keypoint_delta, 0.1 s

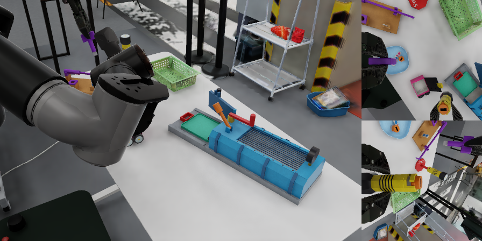R -136 497 948, 2 43 90, 87 -46 20, 34. L -319 438 1096, 29 93 -21, 5 -24 -97, 13. Camera 722, 0 59 81, 100 0 0

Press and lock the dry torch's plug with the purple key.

R500500500530484507471515494 L526464471522492504522489477
